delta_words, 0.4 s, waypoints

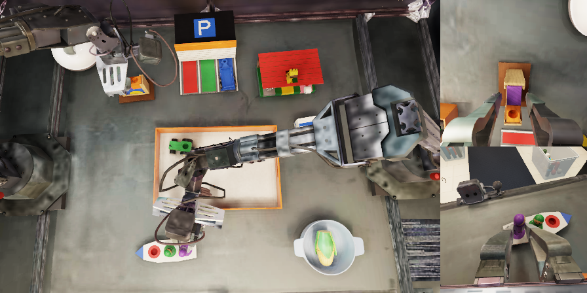R -93 669 -82, -18 51 -84, -98 -2 19, 17. L -252 653 318, 1 100 0, -15 0 99, 33. Camera 725, -2 98 22, 100 2 0

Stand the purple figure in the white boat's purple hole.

R right 2 down 17 tipright 2 close 14 L right 0 tipaway 0 open 1
